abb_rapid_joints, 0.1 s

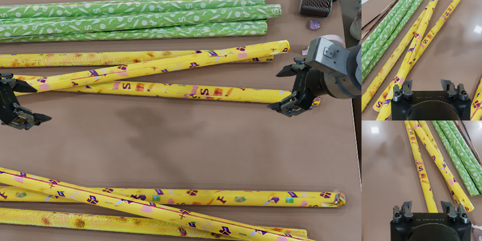R joints -10 37 -35 94 16 -39 -52, 542 -170 125, 28 41 -87, 95 -26 19, 64. L joints 124 22 -57 -101 -68 21 24, 489 281 127, 33 -40 -86, -84 -54 -7, 65. Camera 94 -9 979, 40 2 -92, 5 -100 0
T_ROB_R: MoveAbsJ [-9.8,37.4,-34.9,94.0,16.3,-38.6,-52.4], vmax, fine, tool0;
T_ROB_R: g_MoveTo 64.5;
T_ROB_L: MoveAbsJ [123.9,22.3,-56.6,-101.5,-67.8,20.8,23.8], vmax, fine, tool0;
T_ROB_L: g_MoveTo 65.0;

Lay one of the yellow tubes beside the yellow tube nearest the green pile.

T_ROB_R: MoveAbsJ [-3.4,44.8,-39.6,84.7,11.0,-34.4,-59.7], vmax, fine, tool0;
T_ROB_R: g_MoveTo 59.4;
T_ROB_L: MoveAbsJ [127.8,29.7,-58.6,-94.8,-68.8,18.5,28.6], vmax, fine, tool0;
T_ROB_L: g_MoveTo 59.3;
